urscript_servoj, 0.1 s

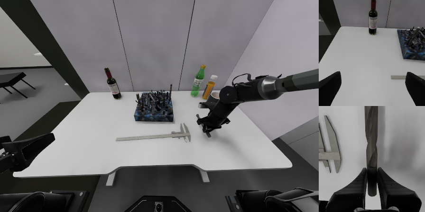R joints 11 98 -47 3 44 3, 265 -250 59, 1 7 -100, 7 -100 -6, 16. L joints 1 1 -27 0 60 -3, 116 309 253, 86 3 -51, 5 -100 3, 99. Camera 17 -11 456, 73 0 -68, 0 -100 0
servoj([0.1896, 1.7161, -0.8179, 0.0484, 0.7618, 0.0593]) # right
rq_move(215) # right
servoj([0.0113, 0.0234, -0.4756, 0.0064, 1.0550, -0.0482]) # left
rq_move(0) # left

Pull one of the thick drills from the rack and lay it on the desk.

servoj([0.1373, 1.6254, -0.7226, -0.0178, 0.7131, 0.0370]) # right
rq_move(255) # right
